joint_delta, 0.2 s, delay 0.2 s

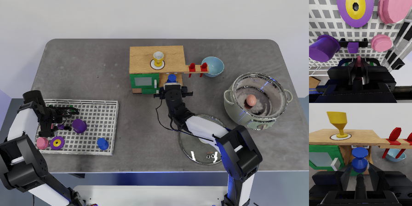R joints 34 112 67 25 29 11, 499 -77 129, 94 4 -35, 4 -100 0, 44. L joints 23 103 69 -37 9 -156, 371 438 48, 32 0 -95, 2 100 0, 9. Camera -4 8 915, 46 -1 -89, 0 -100 1

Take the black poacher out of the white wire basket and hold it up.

R500500499500500500456 L503462599370503502491
